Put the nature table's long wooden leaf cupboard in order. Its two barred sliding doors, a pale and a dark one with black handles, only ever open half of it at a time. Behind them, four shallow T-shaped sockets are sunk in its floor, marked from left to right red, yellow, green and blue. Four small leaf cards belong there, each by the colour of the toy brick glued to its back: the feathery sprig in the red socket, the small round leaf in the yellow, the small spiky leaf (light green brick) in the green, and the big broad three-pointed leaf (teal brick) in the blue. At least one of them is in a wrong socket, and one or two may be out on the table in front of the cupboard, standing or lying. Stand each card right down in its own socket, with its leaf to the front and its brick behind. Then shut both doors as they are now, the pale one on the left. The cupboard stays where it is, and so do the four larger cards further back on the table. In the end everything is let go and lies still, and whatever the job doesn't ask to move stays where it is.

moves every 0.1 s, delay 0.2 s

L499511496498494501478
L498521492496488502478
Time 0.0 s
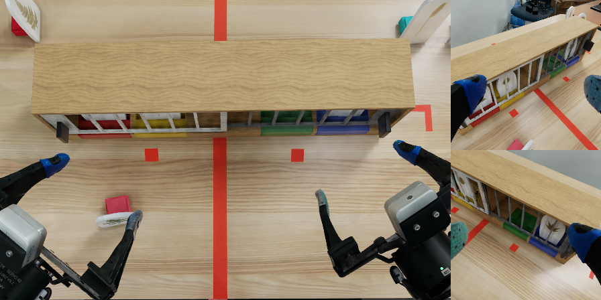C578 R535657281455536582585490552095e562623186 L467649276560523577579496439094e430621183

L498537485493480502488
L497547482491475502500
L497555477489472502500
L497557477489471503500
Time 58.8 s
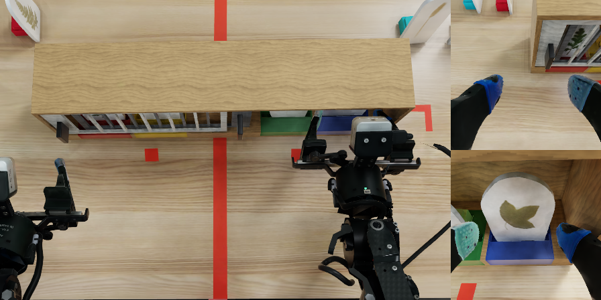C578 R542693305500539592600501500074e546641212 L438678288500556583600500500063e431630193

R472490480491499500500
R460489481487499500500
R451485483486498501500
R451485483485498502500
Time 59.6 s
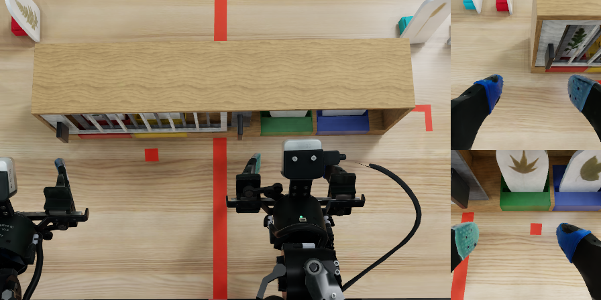C578 R518687290499565576600500501074e541640202 L438678288500556583600500500063e431630193

R476498516505500500500e490505518
R484503519503500500500
R494505520
R498507518
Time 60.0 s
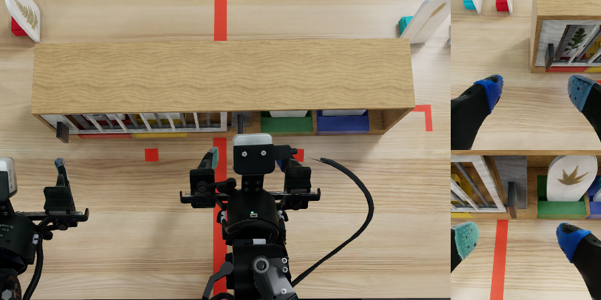C578 R506685293498562578600500503074e535642206 L438678288500556583600500500063e431630193

R501505511
R500501505
R499499502
R499499502
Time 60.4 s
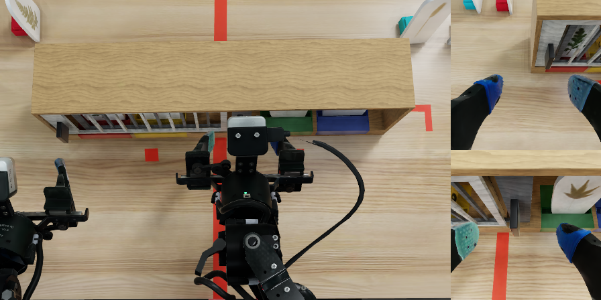C578 R505687298499561579600500502074e533643211 L438678288500556583600500500063e431630193

R499499502
R499499502
hold
hold
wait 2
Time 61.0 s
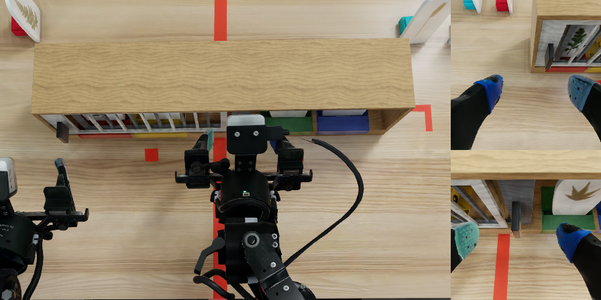C578 R505687298498561579600500502074e533643212 L438678288500556583600500500063e431630193

R501500502500500500460
R501500504500499500460
R501500503501499500460
R501500501500500499468
R513501500500500499480
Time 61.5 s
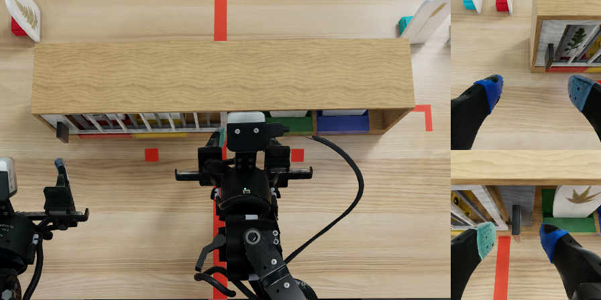C578 R504686300497561580600501503029e533643212 L438678288500556583600500500063e431630193

R523501500500500500492
R542500500
R552500500e535496494
R559500500e537493494
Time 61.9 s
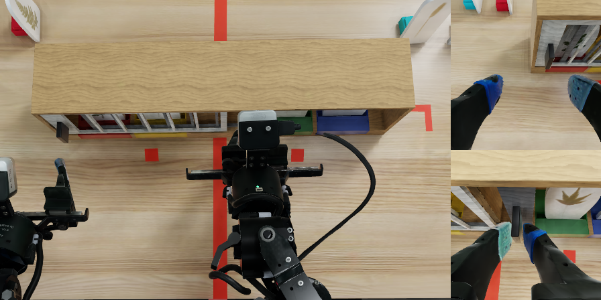C578 R511687300495561579600502504009e538643212 L438678288500556583600500500063e431630193

R559500500
R558499500
R559499500
R552499499
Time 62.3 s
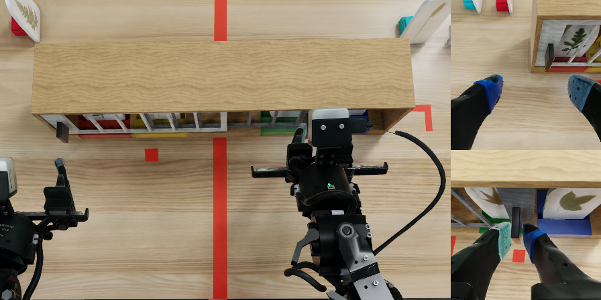C578 R533687300496561579600502504009e550640210 L438678288500556583600500500063e431630193

R547500499
R534501499
R526501499
R518501499
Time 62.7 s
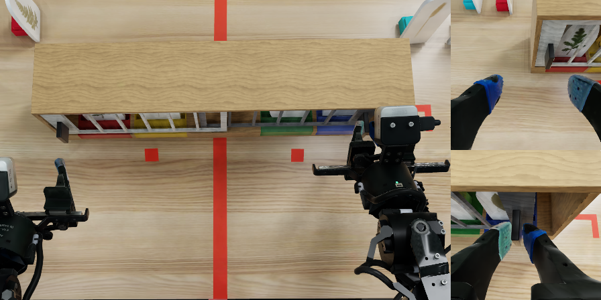C578 R550687301497560580600501503009e558637209 L438678288500556583600500500063e431630193

R516501499
R511501498
R507501498
R507501498
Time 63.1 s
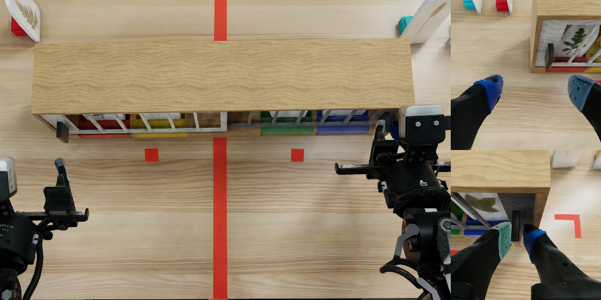C578 R553687301496560580600502504009e560636209 L438678288500556583600500500063e431630193

R506501498
R507501498
R507501498
R506501498
R506501499
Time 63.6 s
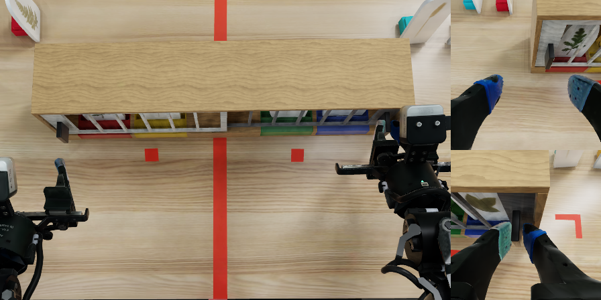C578 R553687301495560580600502504009e560636209 L438678288500556583600500500063e431630193

R506501499
R505501499
R505501499
R505501499
R505501499
R505501499
R505501499
R505501499
R504499493500502498540
R502498486500502498540
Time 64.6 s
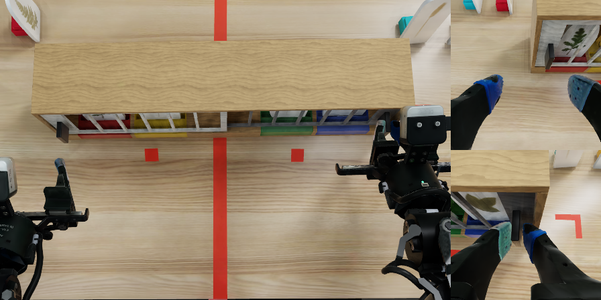C578 R553687301495560580600502504009e560636208 L438678288500556583600500500063e431630193

R500495481500500499540
R489494479501497502522
R494486481503497503510
R498480484505498503500
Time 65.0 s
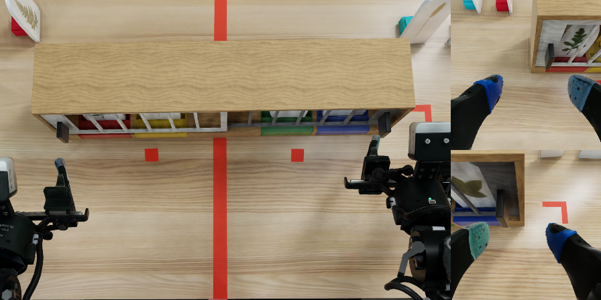C578 R557686294501561579600498500061e562633203 L438678288500556583600500500063e431630193

R500477491506497502500
R497481493505497503500
R494488497503497503500
R491495499501497503500
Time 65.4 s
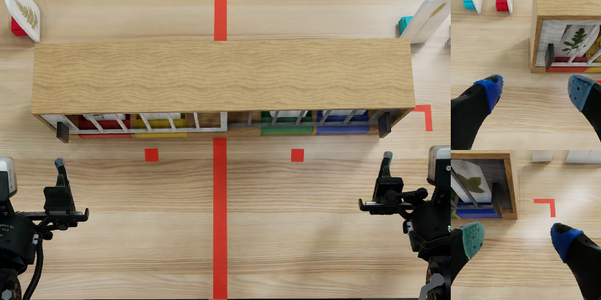C578 R561679289502556583600498500063e564629196 L438678288500556583600500500063e431630193

R489499501500497503500
R489499501501497503500
R489499501501497503500
R489500501500498503500
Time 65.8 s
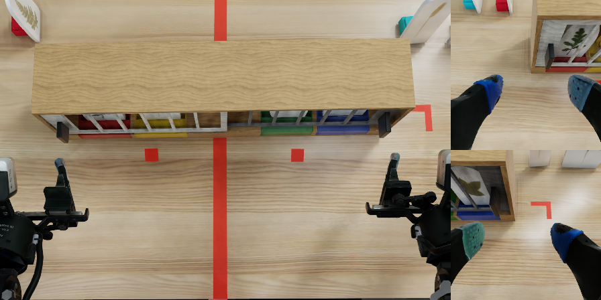C578 R562678288501556583600498500063e564628195 L438678288500556583600500500063e431630193

R492499501
R494500501
R497499501
R498500501
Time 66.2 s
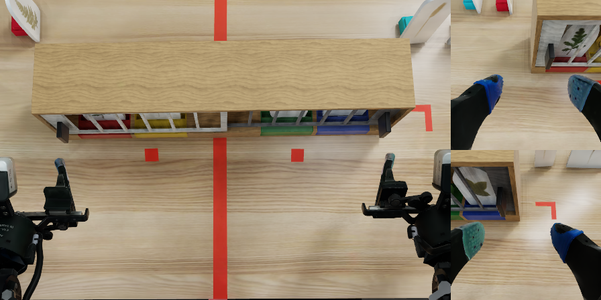C578 R560678288499556583600499501063e564628195 L438678288500556583600500500063e431630193

hold
hold
hold
hold
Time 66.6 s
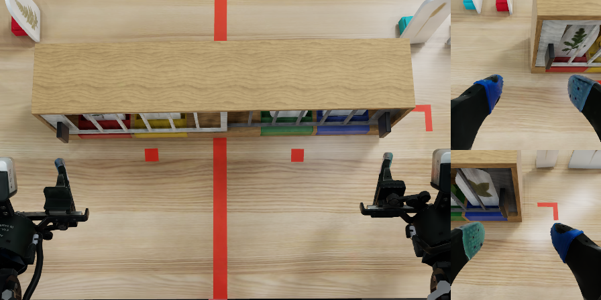C578 R559678288499555583600500502063e564628195 L438678288500556583600500500063e431630193

hold
hold
hold
hold
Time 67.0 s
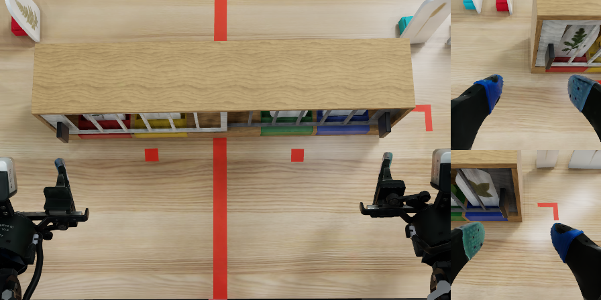C578 R559678289499555583600500502063e564628195 L438678288500556583600500500063e431630193

hold
hold
hold
hold
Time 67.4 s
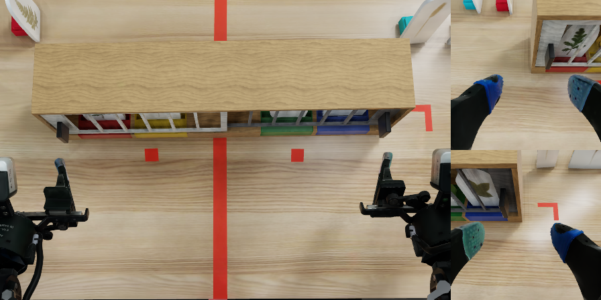C578 R559678289499555583600500502063e564628195 L438678288500556583600500500063e431630193

hold
hold
hold
hold
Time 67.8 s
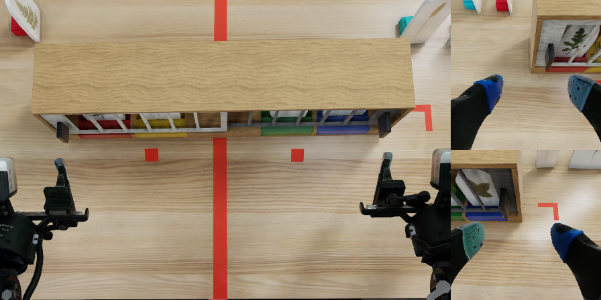C578 R559678289499555583600500502063e564628195 L438678288500556583600500500063e431630193

done
